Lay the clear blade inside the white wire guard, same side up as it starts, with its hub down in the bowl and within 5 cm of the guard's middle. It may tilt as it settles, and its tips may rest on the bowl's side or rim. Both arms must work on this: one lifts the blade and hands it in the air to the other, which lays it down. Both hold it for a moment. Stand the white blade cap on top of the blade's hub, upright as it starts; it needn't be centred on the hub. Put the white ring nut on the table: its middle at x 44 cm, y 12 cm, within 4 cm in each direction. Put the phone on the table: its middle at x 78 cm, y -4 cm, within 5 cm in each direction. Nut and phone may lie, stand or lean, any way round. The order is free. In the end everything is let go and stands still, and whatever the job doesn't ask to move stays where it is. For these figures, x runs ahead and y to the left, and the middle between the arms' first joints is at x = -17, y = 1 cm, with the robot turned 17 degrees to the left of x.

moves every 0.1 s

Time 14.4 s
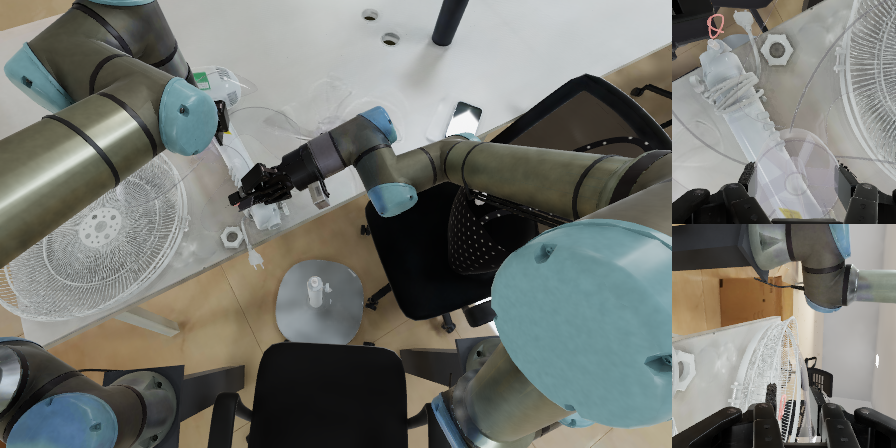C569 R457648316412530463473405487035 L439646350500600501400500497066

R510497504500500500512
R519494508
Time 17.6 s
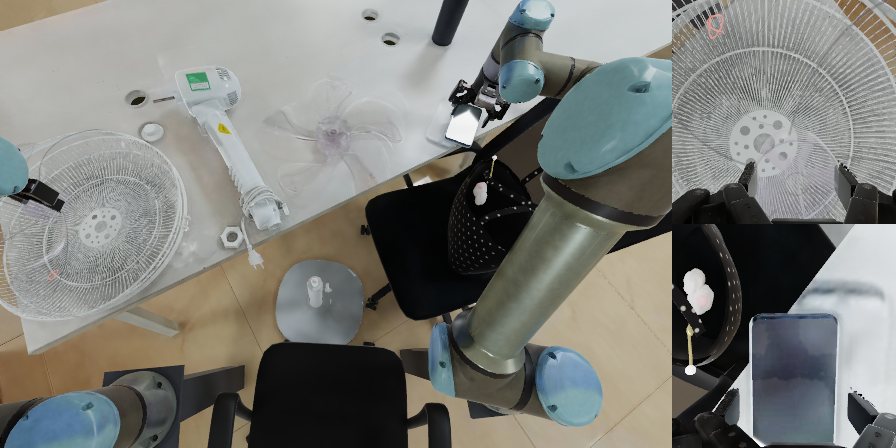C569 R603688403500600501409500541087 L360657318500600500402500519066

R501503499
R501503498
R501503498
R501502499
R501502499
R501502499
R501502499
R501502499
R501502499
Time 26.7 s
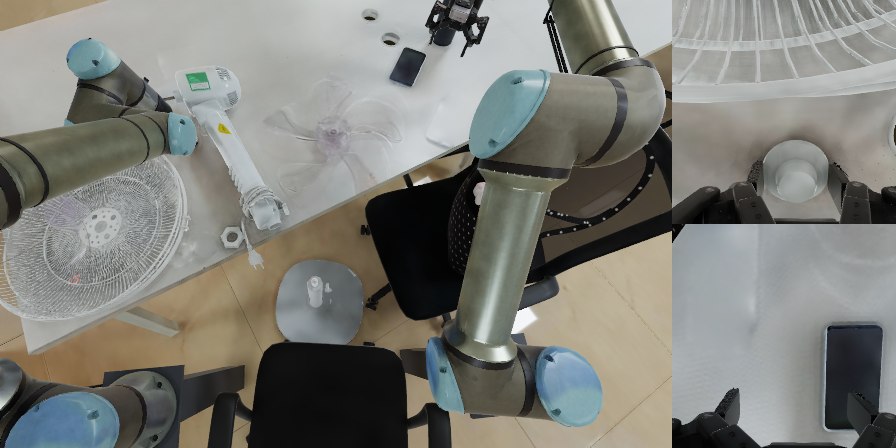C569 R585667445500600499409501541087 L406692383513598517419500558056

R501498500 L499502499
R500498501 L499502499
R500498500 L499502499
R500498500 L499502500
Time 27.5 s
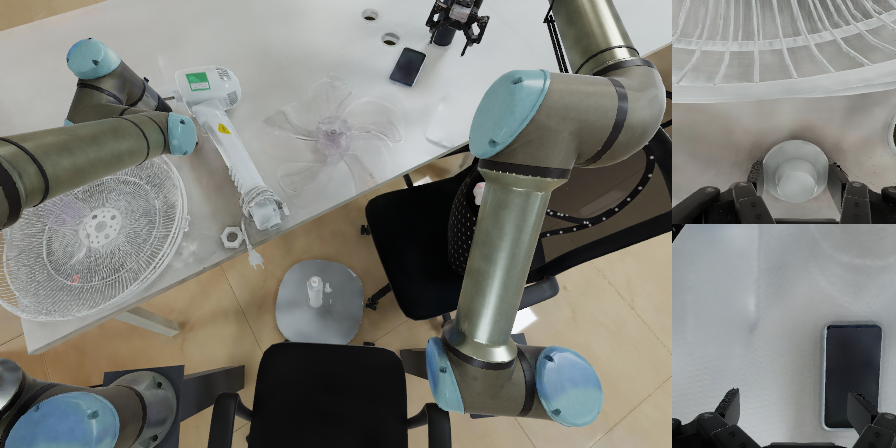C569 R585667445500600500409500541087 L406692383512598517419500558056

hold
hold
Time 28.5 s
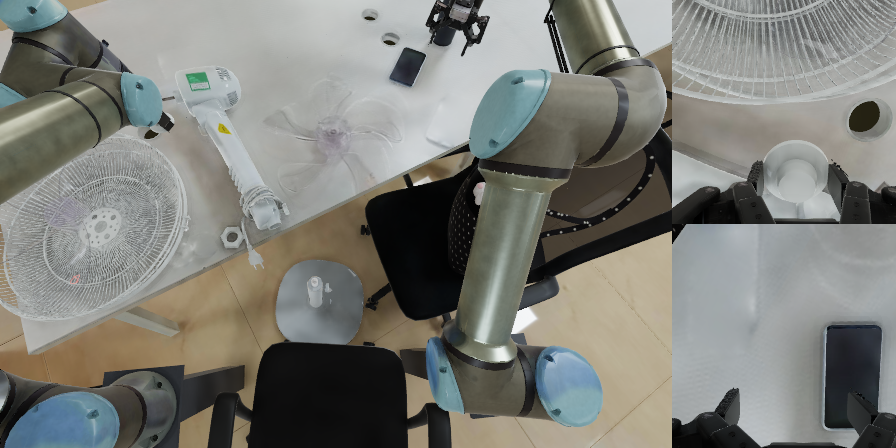C569 R585666445500600500409500541087 L401664375512598516419501558056

L462473448
L458479443
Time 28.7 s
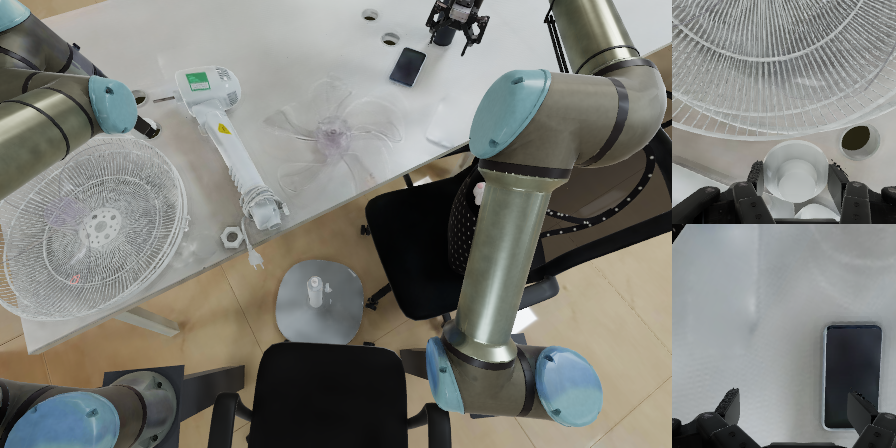C569 R585666445500600500409500541087 L394660366512598516419501558056

L455486438
L455487438
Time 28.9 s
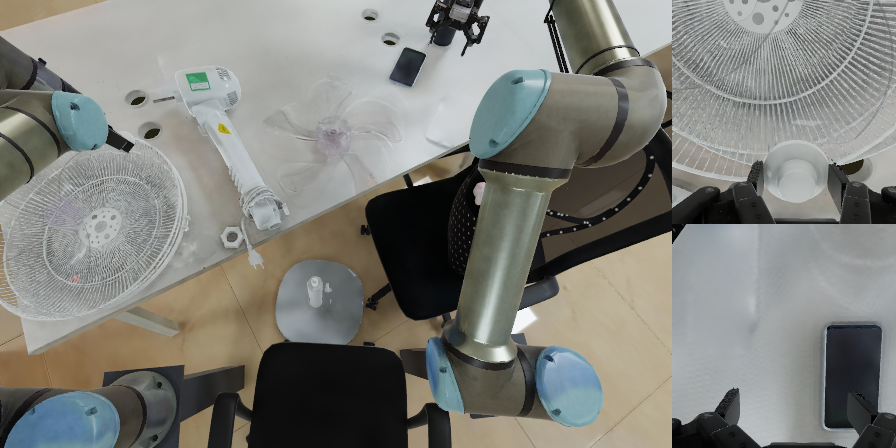C569 R585666445500600500409500541087 L386658354512598516419501558056

L457489441
L458489443
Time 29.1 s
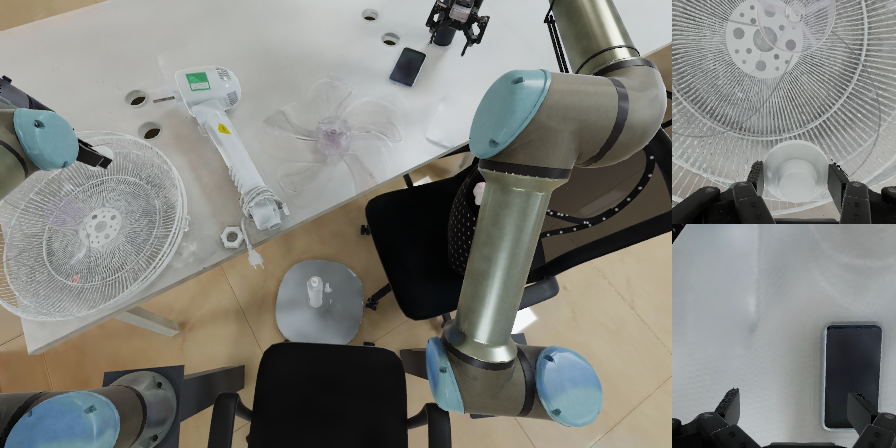C569 R585666445500600500409500541087 L378656343512598516419501558056

L468492457
L476493467
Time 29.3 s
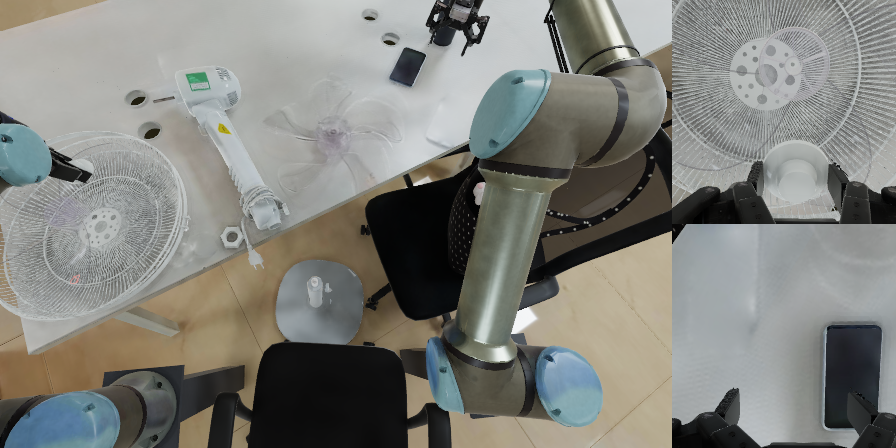C569 R585666445500600500409500541087 L372655335512598516419501558056

L489496485
L495497493
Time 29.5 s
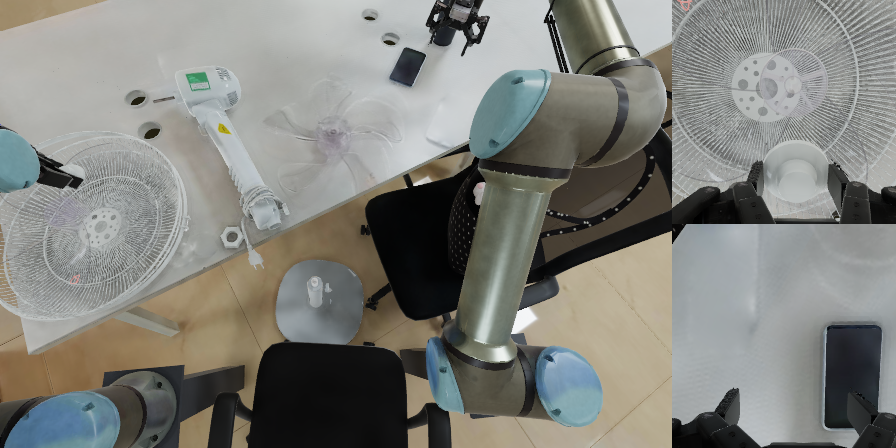C569 R585666445500600500409500541087 L370654333512598516419500558056

hold
hold
L495501493
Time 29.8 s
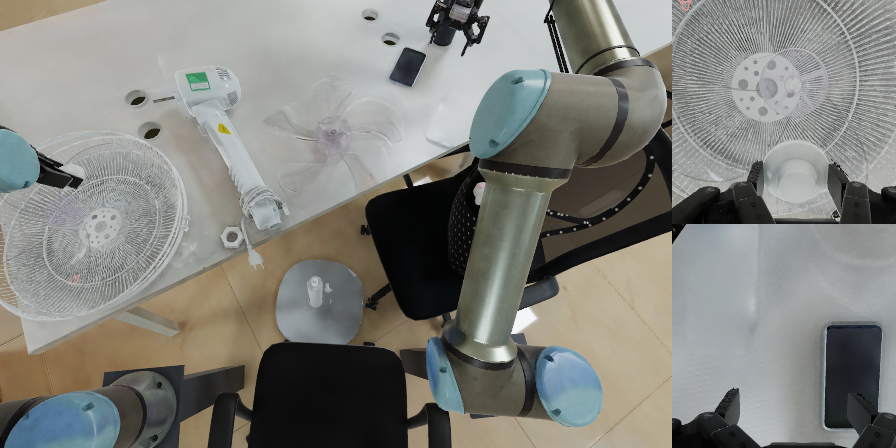C569 R585666445500600500409500541087 L370654332512598516419501558056

L490503486
L480506473
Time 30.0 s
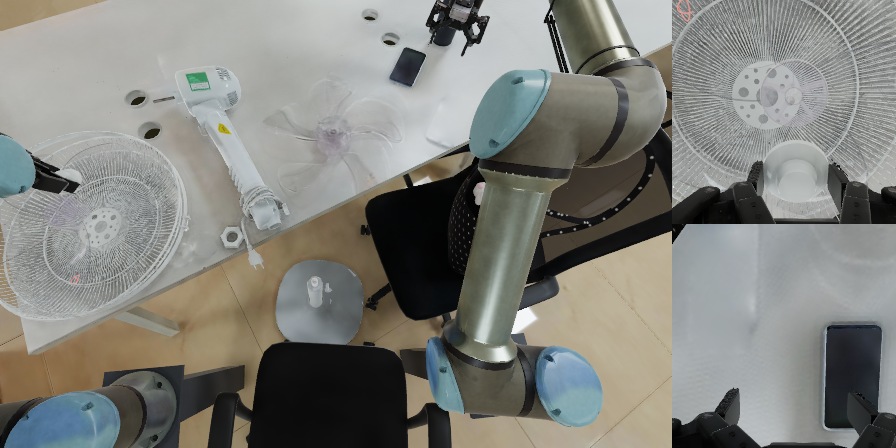C569 R585666445500600500409500541087 L368655329512598516419501558056

L475507466
L477511468
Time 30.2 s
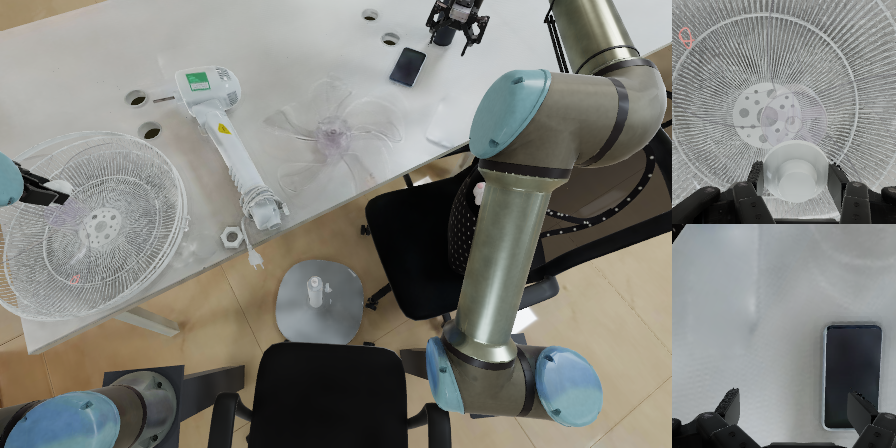C569 R585666445500600500409500541087 L363656323512598516419501558056

L482514476
L492518489
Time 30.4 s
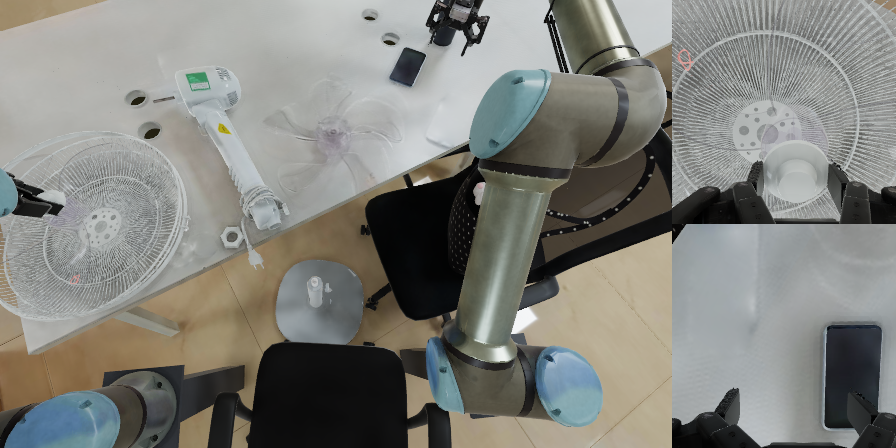C569 R585666445500600500409500541087 L360659319512598517419500558056

L496519495
L500517500
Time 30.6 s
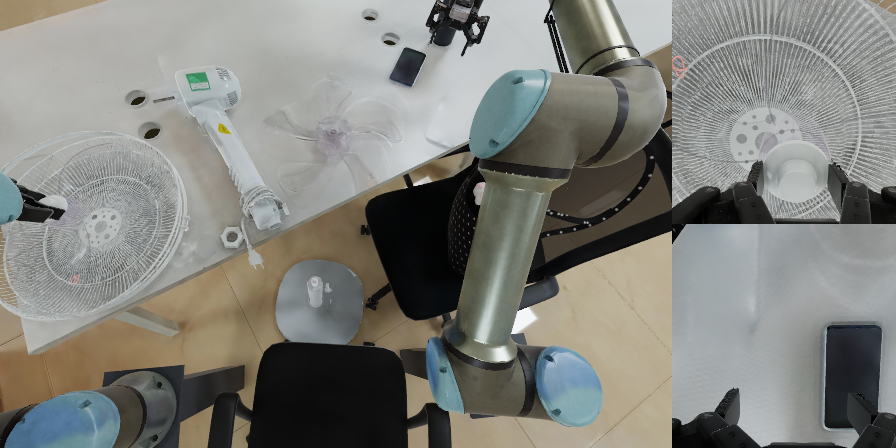C569 R585666445500600500409500541087 L360662318512598517419500558056

L500514500
L500508501500500500525
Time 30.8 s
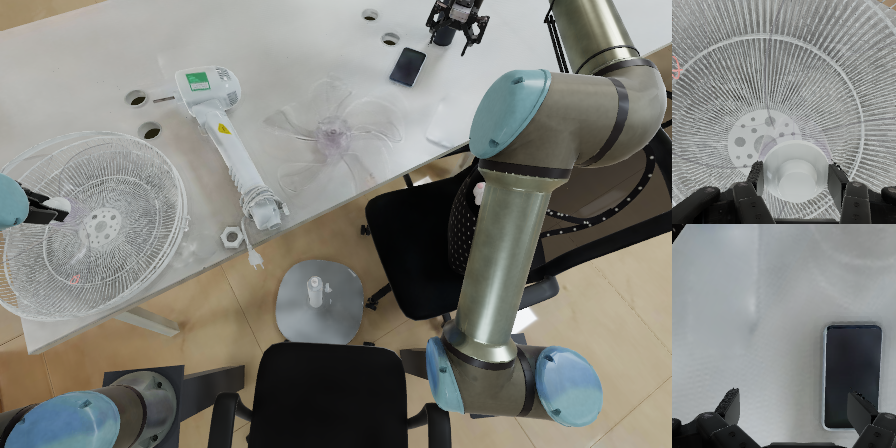C569 R585666445500600500409500541087 L360664318512598517419500558056

L500504500500500500525
L500501500500500500525
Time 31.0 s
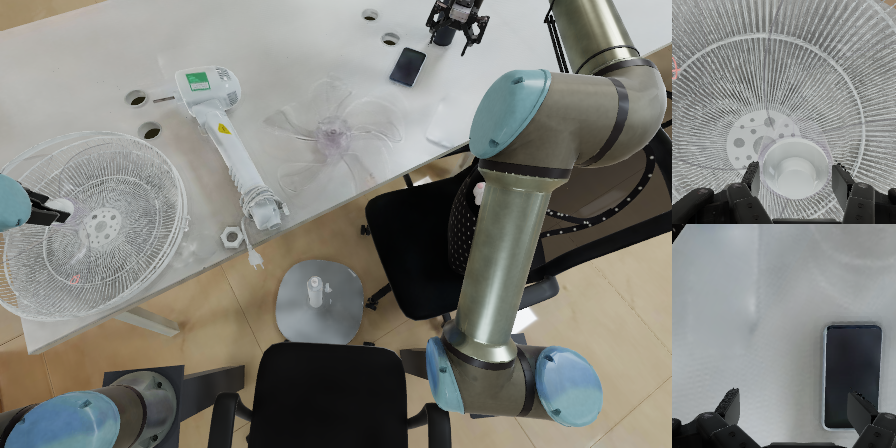C569 R585666445500600500409500541087 L360665318512598517419500558068

L500501500500500500518
L500500500500500500506
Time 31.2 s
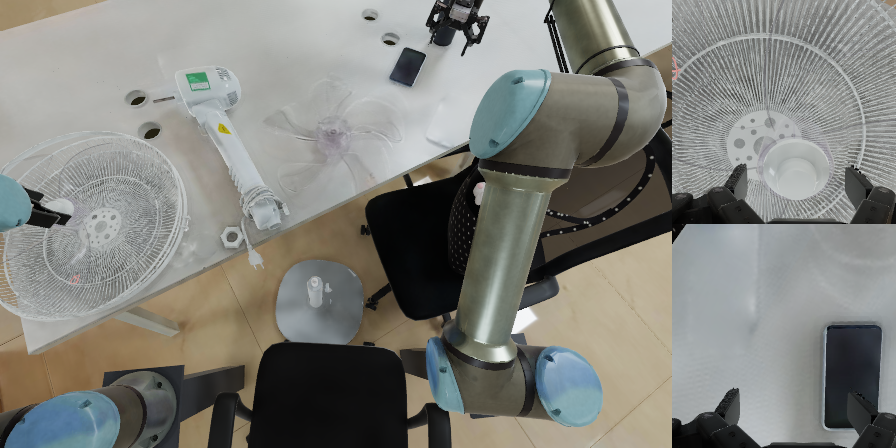C569 R585666445500600500409500541087 L360665318512598517419500558081

hold
hold
L501490500
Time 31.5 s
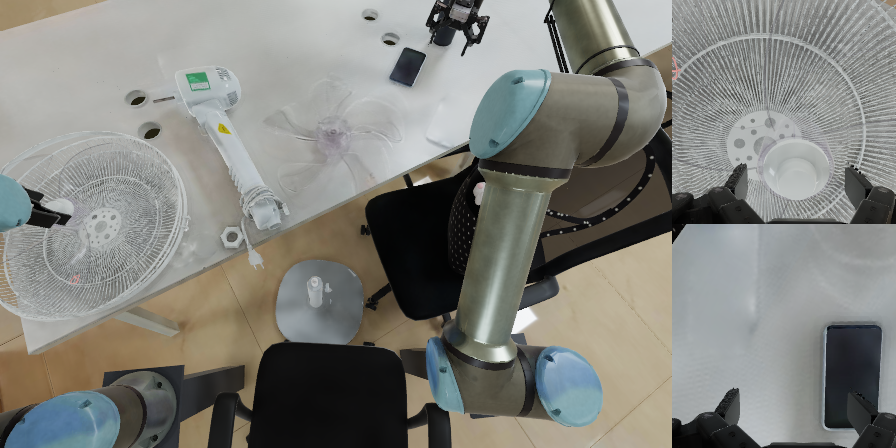C569 R585666445500600500409500541087 L360665318512598517419500558081

L501480500
L511472499500503501500
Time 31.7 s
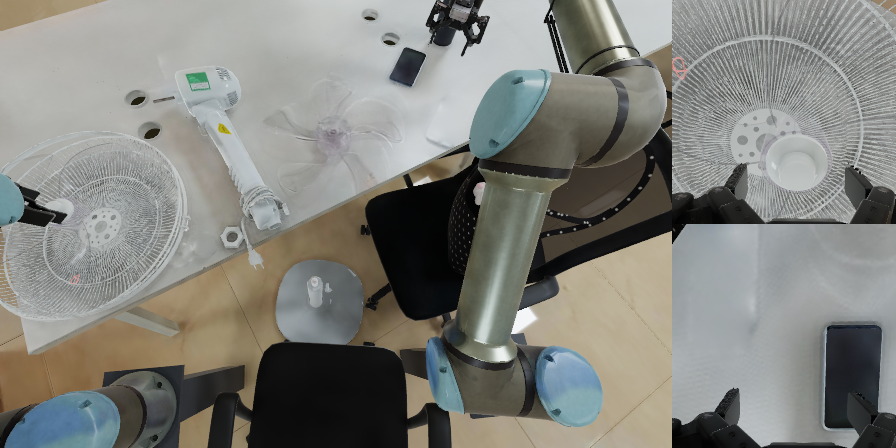C569 R585666445500600500409500541087 L360661318512598516419500558081

L521472499500506502500
L542483497499512503500
